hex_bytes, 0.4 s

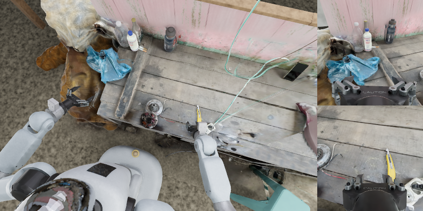R 210 1171 161, -4 86 50, 100 6 -2, 53. L -411 1020 323, 47 55 69, 83 1 -56, 101. Camera 1246, 0 97 23, 100 0 0

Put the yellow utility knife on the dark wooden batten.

89CA6286C70F7EF75585D800800800800800800000
